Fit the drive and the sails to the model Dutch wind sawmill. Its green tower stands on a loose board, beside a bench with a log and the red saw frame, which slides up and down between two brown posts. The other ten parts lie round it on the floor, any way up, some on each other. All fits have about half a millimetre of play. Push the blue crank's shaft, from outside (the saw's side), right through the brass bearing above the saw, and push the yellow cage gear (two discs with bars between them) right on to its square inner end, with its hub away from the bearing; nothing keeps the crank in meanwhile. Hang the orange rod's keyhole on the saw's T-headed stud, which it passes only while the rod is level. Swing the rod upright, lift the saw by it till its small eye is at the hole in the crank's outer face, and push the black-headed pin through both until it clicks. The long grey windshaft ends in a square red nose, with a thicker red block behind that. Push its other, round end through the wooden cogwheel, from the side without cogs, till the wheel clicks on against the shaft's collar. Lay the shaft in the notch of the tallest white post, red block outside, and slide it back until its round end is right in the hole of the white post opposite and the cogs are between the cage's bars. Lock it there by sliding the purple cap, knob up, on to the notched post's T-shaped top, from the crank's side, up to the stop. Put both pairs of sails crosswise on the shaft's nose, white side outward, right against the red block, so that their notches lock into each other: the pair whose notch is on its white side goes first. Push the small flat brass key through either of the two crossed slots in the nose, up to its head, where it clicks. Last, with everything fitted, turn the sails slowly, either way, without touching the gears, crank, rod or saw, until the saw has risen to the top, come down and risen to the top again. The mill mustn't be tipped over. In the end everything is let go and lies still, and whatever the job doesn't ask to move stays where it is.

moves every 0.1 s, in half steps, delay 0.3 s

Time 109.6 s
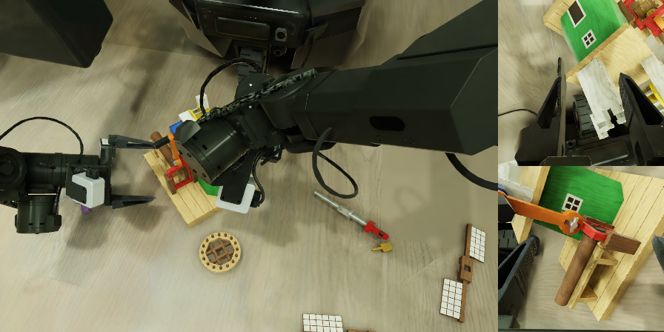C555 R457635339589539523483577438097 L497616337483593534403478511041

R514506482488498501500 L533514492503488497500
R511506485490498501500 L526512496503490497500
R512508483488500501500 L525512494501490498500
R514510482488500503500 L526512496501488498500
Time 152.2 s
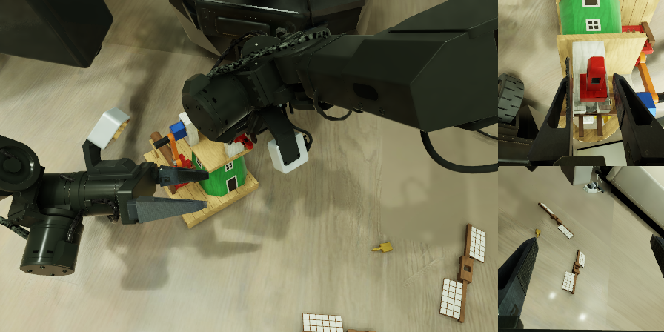C555 R486599310600498504502441419094 L495613344481595524419499441031

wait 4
R496502501502502501460 L502496500
R494506501505502503460 L503492497
R495504503505502503474 L503486497
R496500499500502502494 L501482496
R496498499 L501484496
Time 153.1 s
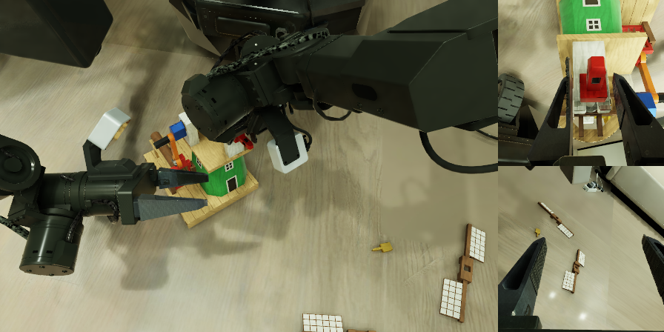C555 R486600310600498504502443418057 L496612344481595525419500441031

R497498497 L501486496
R497498497 L501486496
R497498497 L501490496
R498498499 L501490496
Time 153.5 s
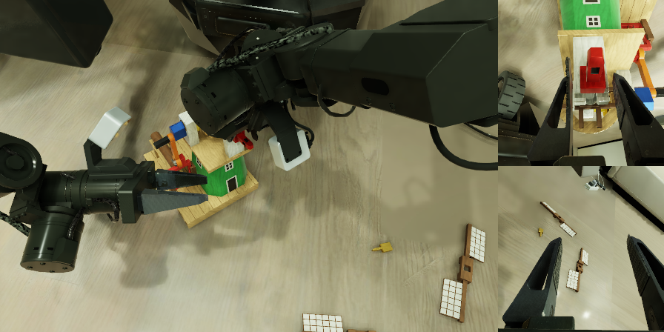C555 R486600310600499503502443418054 L496610343481595525419500441031

L501490498
L501490498
L501490498
L501490496
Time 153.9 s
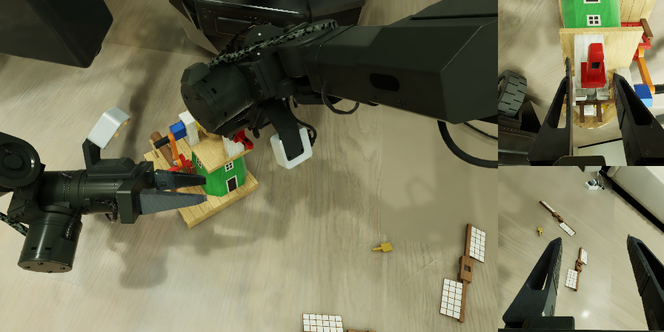C555 R485599310600499503502443418054 L496608343481595525419500441031

L501490496
L501490496
L499490496
L499490496
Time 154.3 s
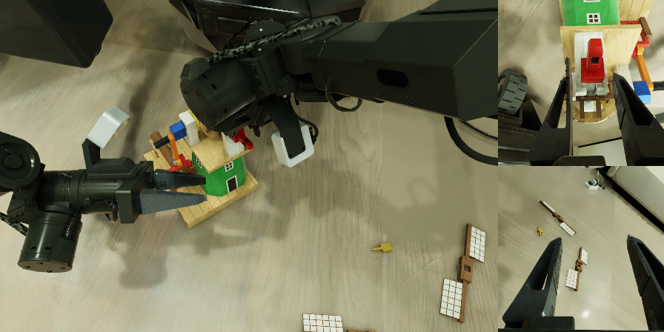C555 R485599310600499503502443418054 L497607343482595525419500441031

L499490496
L501490496
L501490496
L499492496
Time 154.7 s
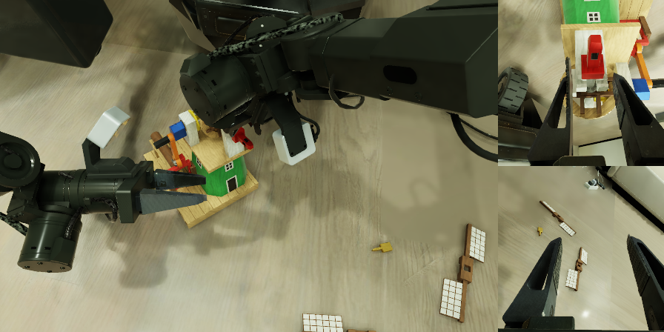C555 R485599310600499503502443418054 L497606343482595525419500441031

L500496498
hold
hold
hold
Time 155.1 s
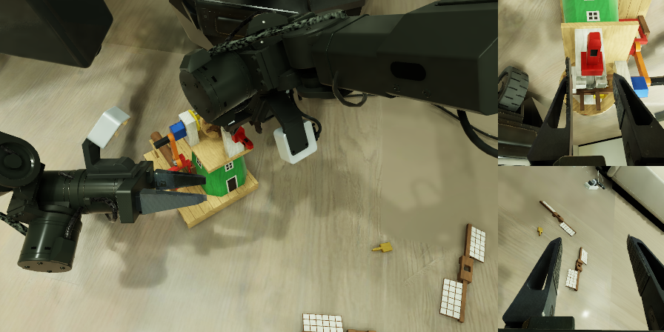C555 R485599310600499503502443418054 L497605342481595525419500441031

R500502500502500501500
R498508500508500506500
R495518503513500511500
R489530507518500516500
R486540512526500522500
R481548515532500527500
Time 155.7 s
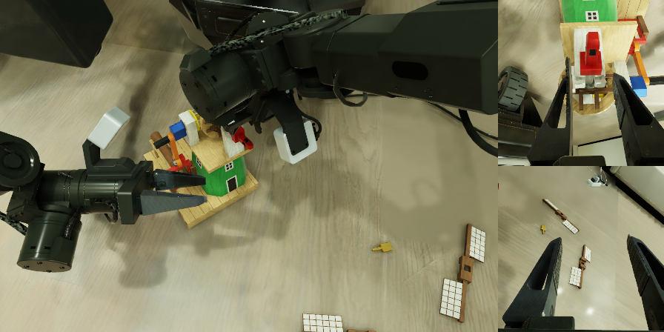C555 R485602310600505503505449414054 L497605342481595525419499441031

R477552516537502532500
R469558518540506537500
R464560521543508539500
R456564523543512541500
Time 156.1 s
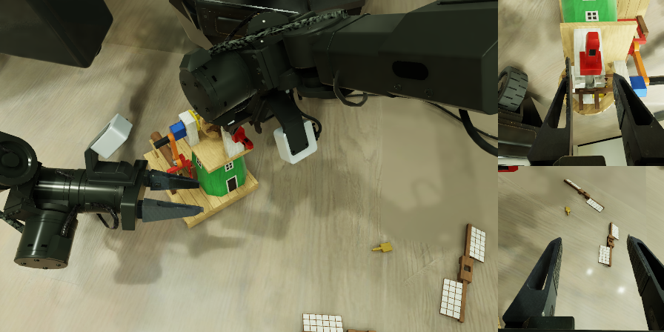C555 R480613313597525505512473404054 L497604342481595525419499441031

R451566525546516544500
R443566527547520548500
R437562528545524548500
R431560528543526549500
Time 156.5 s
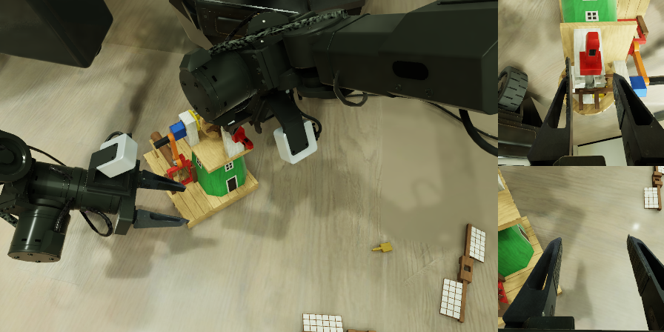C555 R473624317587548508507505400054 L497604342481595525419499441031

R427556531542528551500
R423550532538532552500
R421542532534534551500
R419536531529536550500
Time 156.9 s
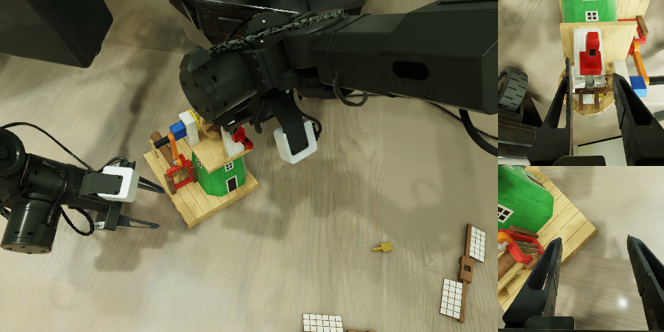C555 R458637323566574513480535408054 L497604342481595525419499441031

R419530529527536549500
R421524528522534548500
R424518527518532545500
R432512525515532542500
